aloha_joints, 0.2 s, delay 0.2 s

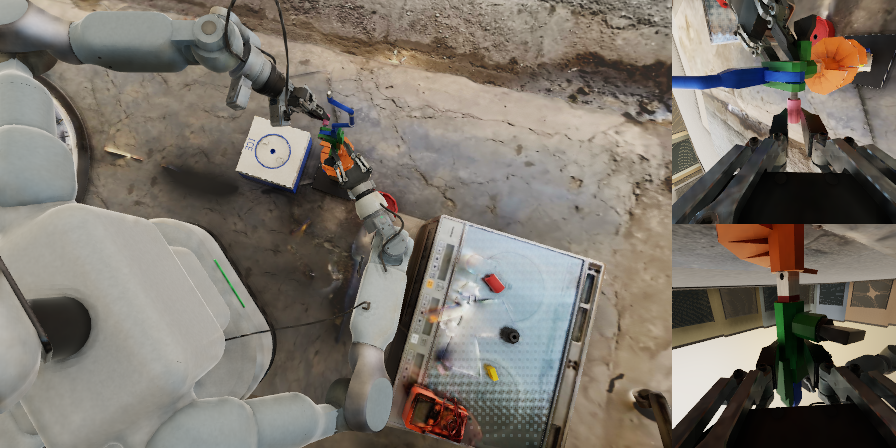R joints -23 62 -38 69 -131 -21 44, 488 126 357, 11 99 1, -99 11 0, 26. L joints 33 -20 10 -111 21 -17 45, 491 181 392, 44 -53 -72, -47 55 -69, 13. Camera 319 -126 1253, 6 9 -99, 83 -56 0
[0.583, -0.354, 0.169, -1.933, 0.358, -0.290, 0.777, 0.13, -0.401, 1.077, -0.665, 1.196, -2.278, -0.366, 0.774, 0.26]

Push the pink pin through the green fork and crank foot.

[0.588, -0.352, 0.169, -1.939, 0.347, -0.307, 0.772, 0.00, -0.414, 1.055, -0.660, 1.221, -2.274, -0.357, 0.748, 0.00]
